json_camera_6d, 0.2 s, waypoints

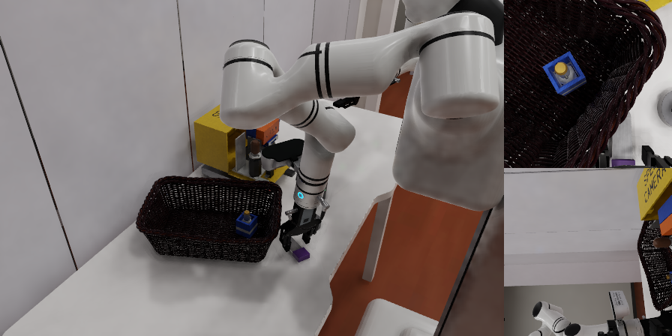R 210 -175 1062, -71 41 -57, 0 81 58, 42. L 98 159 980, -8 72 69, 88 -27 38, 44. Camera 731, 0 -81 -58
{"right": {"position": [0.210, -0.175, 1.062], "rotation": [-0.700, -0.414, 0.582, 0.001, 0.815, 0.580], "gripper": 0.042}, "left": {"position": [0.098, 0.159, 0.980], "rotation": [-0.462, -0.642, 0.612, 0.883, -0.268, 0.385], "gripper": 0.044}}

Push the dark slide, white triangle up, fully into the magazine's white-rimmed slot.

{"right": {"position": [0.210, -0.175, 1.062], "rotation": [-0.700, -0.414, 0.583, 0.000, 0.815, 0.579], "gripper": 0.042}, "left": {"position": [0.097, 0.163, 0.985], "rotation": [-0.462, -0.641, 0.613, 0.883, -0.269, 0.384], "gripper": 0.044}}
